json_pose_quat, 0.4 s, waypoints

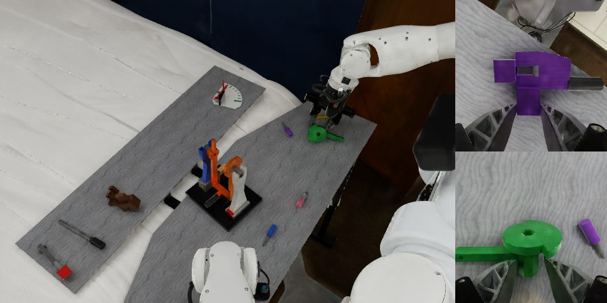R 333 -372 163, 12 22 -97, 94 27 18, 35. L 262 229 161, 2 -4 -100, -54 84 -5, 24. Camera 108 450 1038, 36 -52 -78, -82 -57 0
{"right": {"position": [0.333, -0.372, 0.163], "rotation": [0.020, -0.589, -0.798, -0.126], "gripper": 0.035}, "left": {"position": [0.262, 0.229, 0.161], "rotation": [0.005, -0.281, 0.959, -0.024], "gripper": 0.024}}

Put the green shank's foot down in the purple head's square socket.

{"right": {"position": [0.332, -0.371, 0.161], "rotation": [0.021, -0.590, -0.797, -0.127], "gripper": 0.000}, "left": {"position": [0.262, 0.229, 0.160], "rotation": [0.006, -0.282, 0.959, -0.024], "gripper": 0.000}}
